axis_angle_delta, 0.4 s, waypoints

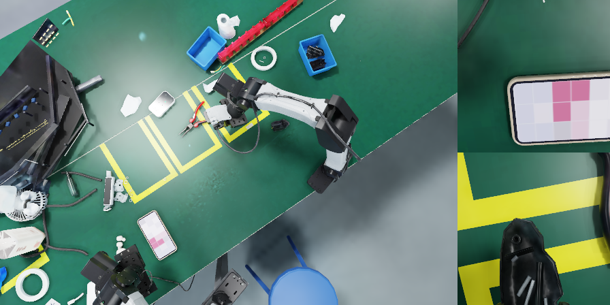R 405 -169 88, 13 38 -92, 91 -42 -4, 23. L 281 365 153, 3 9 -100, 95 -33 0, 97. Camera 240 18 1025, 9 -12 -99, -75 -66 1

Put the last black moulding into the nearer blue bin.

right position: -3.5 -15.8 1.6; rotation: -0.25 -0.05 -0.97 16.5; gripper: 0.0
left position: 0.0 0.0 0.0; rotation: 0.70 -0.71 0.08 0.1; gripper: 9.7
